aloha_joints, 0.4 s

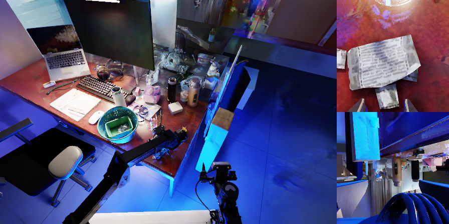R joints -3 3 0 -11 -3 1, 238 -301 88, 96 1 -27, 0 100 4, 88. L joints -51 150 135 -69 -36 -77, 405 -47 13, 50 29 -81, 47 -88 -3, 36. Camera -58 -69 839, 65 -3 -76, -3 -100 1
[-0.887, 2.609, 2.356, -1.200, -0.633, -1.337, 0.41, -0.045, 0.048, 0.000, -0.189, -0.054, 0.019, 1.00]

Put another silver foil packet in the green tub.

[-0.879, 2.600, 2.315, -1.155, -0.634, -1.325, 0.42, -0.045, 0.048, 0.000, -0.189, -0.054, 0.019, 1.00]
